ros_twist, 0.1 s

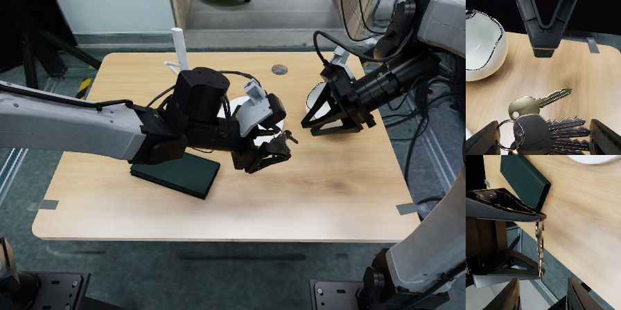R 271 -206 167, -14 76 -63, 12 -62 -78, 35. L 257 -146 132, 19 -89 -42, -97 -22 4, 63. Camera -60 -77 556, 56 3 -83, 3 -100 -2

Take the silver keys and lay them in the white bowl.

right_twist: {linear: {x: -0.029, y: 0.039, z: -0.027}, angular: {x: 0.03, y: 0.10, z: -0.03}}
right_gripper: {position: 0.034}
left_twist: {linear: {x: 0.000, y: 0.000, z: 0.000}, angular: {x: 0.00, y: 0.00, z: 0.00}}
left_gripper: {position: 0.060}
